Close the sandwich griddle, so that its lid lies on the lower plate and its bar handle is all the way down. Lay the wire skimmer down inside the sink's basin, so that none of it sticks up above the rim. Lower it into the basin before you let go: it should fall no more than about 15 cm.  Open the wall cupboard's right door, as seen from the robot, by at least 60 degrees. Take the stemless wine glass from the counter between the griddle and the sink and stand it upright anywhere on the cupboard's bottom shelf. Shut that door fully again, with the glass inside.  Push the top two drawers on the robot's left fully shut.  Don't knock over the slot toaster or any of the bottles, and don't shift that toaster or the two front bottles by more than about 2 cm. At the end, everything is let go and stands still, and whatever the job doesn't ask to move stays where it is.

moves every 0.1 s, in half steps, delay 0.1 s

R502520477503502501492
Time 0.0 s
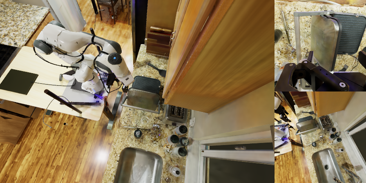C567 R484723353515599506516492598085e367656402

R505538455507502500492
R507556435510504501494
R508550441509502499500
R511556442509502499493
R516558443511502498493
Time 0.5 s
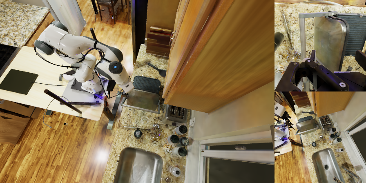C567 R484731345513599509519488598075e372654399

R518564437511502498495
R515550448511502498500
R515554448509502499493
R519558448508500497493
R521566442510502496494
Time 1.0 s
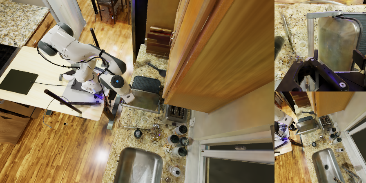C567 R485741337513598515521483596066e380652395

R518550453508500497500
R519558458506500499495
R522562460506500499495
R523560465
R522560470
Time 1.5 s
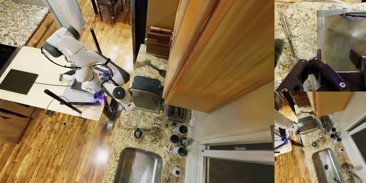C567 R486755330513597519523478595058e391651391

R521554477503500498500
R521546485
R519534488
R518528491
R516522495
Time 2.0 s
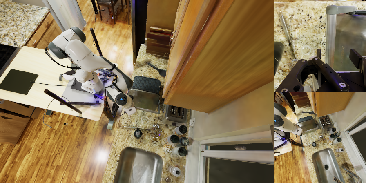C567 R488764328512597521524477594058e398651388

R515518498
R513518499
R512518500
R512520500
R509518499
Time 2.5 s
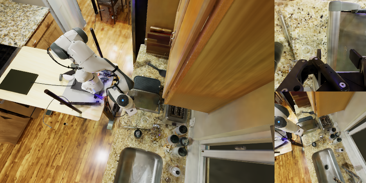C567 R489767327512597521524477594058e401651387

R507512500
R506508501
R506504501
R506502501
R506500501501498494460
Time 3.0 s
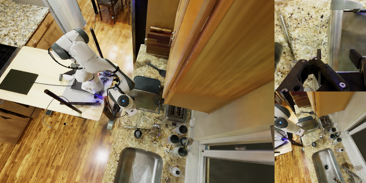C567 R489769327511597521524477595058e403652387

R506500501501498494460
R503502501501500494460
R503502501501500497460
R501500502500500500466
R500498504500500500476
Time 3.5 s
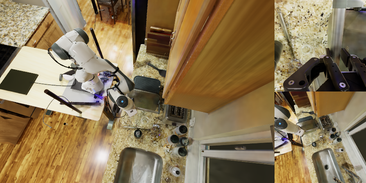C567 R490769327514597521523477594022e403652387

R501498509501498502479
R501498509501498502479
R501498509501498502479
R501498509
R501498509
R501498509
R501498509
R501498509
R501498509
R501498509
R501498509
R501498509
R501498509
R501498509
R501498509
R501498509
R501498509
R501498509
R501498509
R506484529497498502490
R512468549492500503490
R517454577489500505490
R522442597486500504490
R523442601488502500490
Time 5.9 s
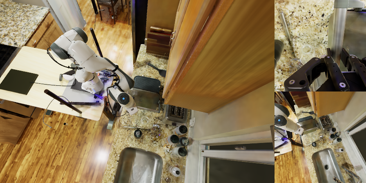C567 R490767329511598517522481596021e400651388

R527444612490504499490
R529450619488504500490
R526460611489504502490
R526468614489504502490
R526476614488504503490
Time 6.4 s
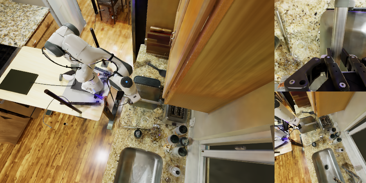C567 R494758344511599509522489597021e389651393

R523484601489504505490
R524492603487504506490
R523498601487504506490
R519502592487504506490
R518508590485504507490
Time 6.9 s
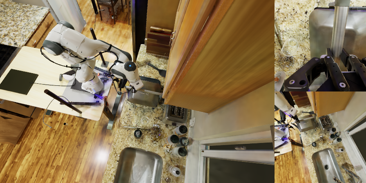C567 R499754364510599501521497598021e384651398

R519514587483504506490
R515516573484506505490
R515520570483506506490
R514524569483506506490
R514524560483506506490
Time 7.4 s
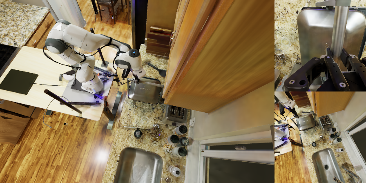C567 R502755379508599494521504598021e384651400

R514530564483506506490
R515534566483506506490
R514532557484506508490
R514538557484506508490
R515542559482506509490
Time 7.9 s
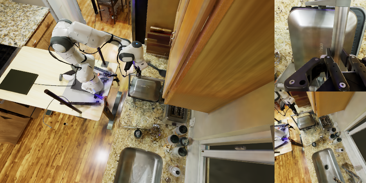C567 R506760394507599486521512597021e389651402

R514540550484506508490
R514546553481506507490
R515552552481506507490
R514548545483506506490
R514554545484506508490
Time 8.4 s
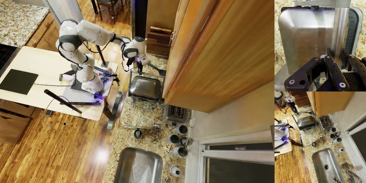C567 R508768407505597478520520596021e399651404

R514558545481506507490
R514554538483508506490
R514560538481508507490
R514564538481508507490
R510548524485506507490
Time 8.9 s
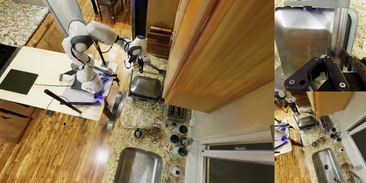C567 R511779418504596471520528594021e412653405

R510542520485506507490
R508536514484506505490
R508520505486506504490
R507514500486506504490
R506510499486506504490
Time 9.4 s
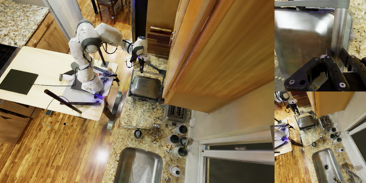C567 R512790424501594467519532593021e424656405

R507508496485506502490
R507508496485506502490
R507506496487506501490
R507512500487504501490
R507516500489504502490
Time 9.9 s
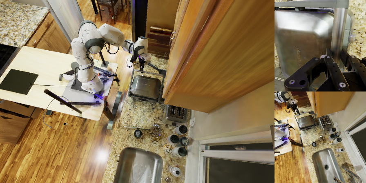C567 R512792425500593464520536591021e427658406

R509520504489504502490
R509526506491504501490
R510530508492504503490
R510530508494504501490
R510530508495504503490
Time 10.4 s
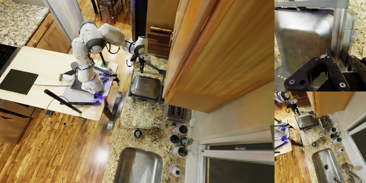C567 R512792425500592460520539590021e428658406

R510530508497504502490
R510530508
R510530508
R510530508
R510530508
R510530508
R505514504498502501528
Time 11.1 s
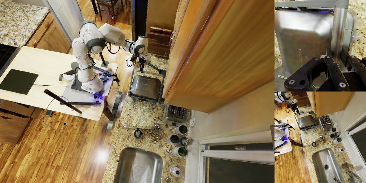C567 R512792425500591460520540590021e429658406

R500500500500500500528
R500500500500500500527
R502496499500500500518
R506452513502500496508
R511406529504500495500
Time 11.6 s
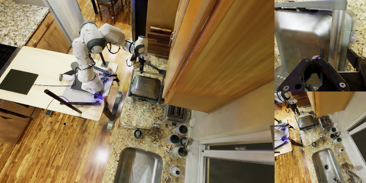C567 R512792426500592460519539590048e428658407

R520362537510500489500
R527332533514500484500
R532322518520502478500
R535324507524502474500
R541332494526502470500
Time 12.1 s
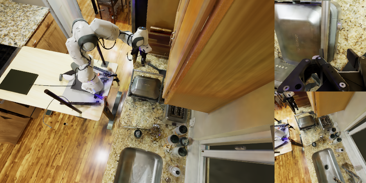C567 R517770435509595471522527594048e416654407

R548338487528500466500
R552344482524500466500
R550348478519500467500
R548350479511500468495
R549348481507500470495
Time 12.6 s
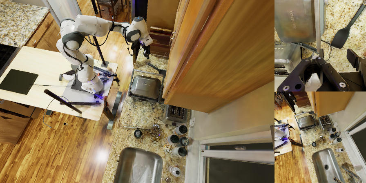C567 R527740436530595487525506597047e398651405

R552346482501500471495
R554346481498500473500
R556346477493500474500
R558346471490500473500
R558346464488502472500
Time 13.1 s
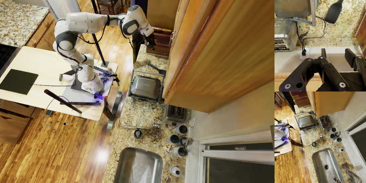C567 R536712435549587490524498597041e391651405

R557346460487502471500
R558346457485502469500
R558346457486500466500
R544392465490500476500
R530438472492502486500
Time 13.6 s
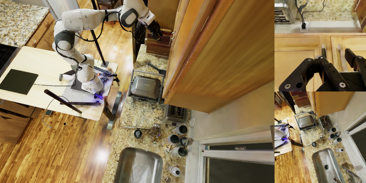C567 R545684432565575487522498597041e389651405

R519474477492502495500
R515488479493502497500
R513492480494502499500
R513492480494502499500
R511494484
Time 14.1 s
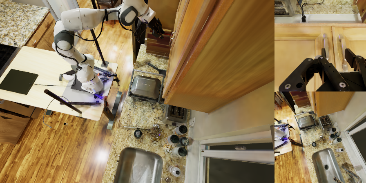C567 R546679430568572486522498597041e389651405

R509496492
R507498500
R505500504
hold
hold
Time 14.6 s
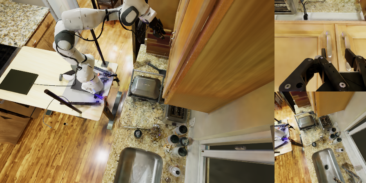C567 R548678429568571484523500597041e390651406

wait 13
R514518492
R529534487
R535540485
R542544488
R542538493
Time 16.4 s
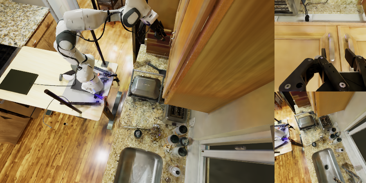C567 R550682426567573483523501597041e393651405

R538532497
R532524499
R527518502503500493500
R524514504503500493500
R524514504503500493500
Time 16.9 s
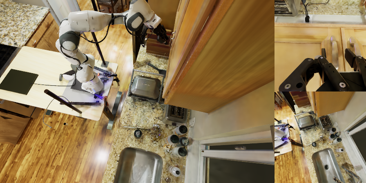C567 R555687425566573483523502597041e397651405

R524514504503500493500
R524516504504500495500
R522512505504500495500
R518508506504500495500
R514502508505500492500
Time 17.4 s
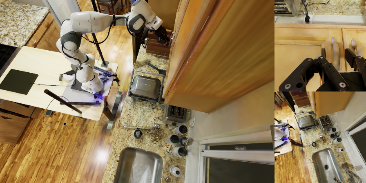C567 R557690424566573483523502597041e399651405

R514498508505500492500
R511498507503500493500
R511500507504502495500
R509502506
R506502506502500496460
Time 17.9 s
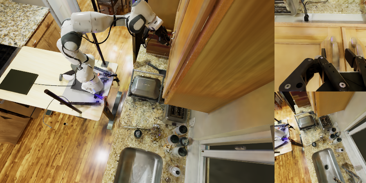C567 R558690425567572484523501597041e400651405

R504502502501500497460
R500502500500500500463
R497502499500500500473
R497500499500500500483
R497502502500500500486
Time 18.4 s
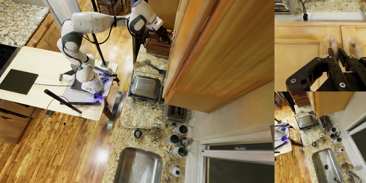C567 R559690425568571484523500597014e400651405

R497502502500500500486
R497502502500500500486
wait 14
R479502504500496500490
R459502506500492500490
R429502507501484502490
R399502508499478503490
R388502508500478504490
R369502506499478506490
